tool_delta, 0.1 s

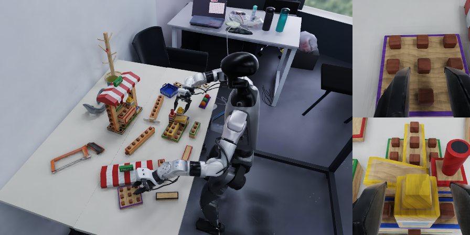R 20 879 962, -34 49 -80, -92 2 40, 49. L -176 919 522, -84 50 -22, -26 0 97, 26. Camera 972, 0 70 72, 100 0 0

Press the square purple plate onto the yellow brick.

R501500500500500500501 L497499507500500500499
